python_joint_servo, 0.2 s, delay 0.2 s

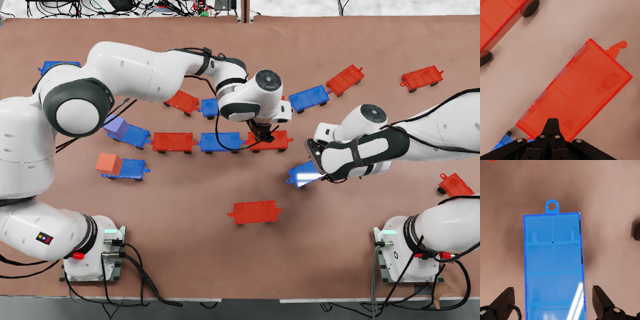R joints 8 2 42 -163 41 166 -102, 237 -250 52, -8 19 -98, 92 38 0, 89. L joints -25 47 -40 -96 38 127 -35, 350 -38 65, -1 2 -100, -73 -69 0, 0. Camera -93 17 1041, 34 1 -94, 0 -100 -1
right.servo_j([0.142, 0.034, 0.728, -2.837, 0.713, 2.899, -1.785])
right.gripper.move(0.089)
left.servo_j([-0.441, 0.822, -0.703, -1.681, 0.655, 2.219, -0.606])
left.gripper.move(0.000)

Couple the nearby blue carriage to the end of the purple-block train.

right.servo_j([0.152, 0.168, 0.688, -2.823, 0.631, 3.008, -1.795])
left.servo_j([-0.458, 0.850, -0.677, -1.676, 0.680, 2.269, -0.620])
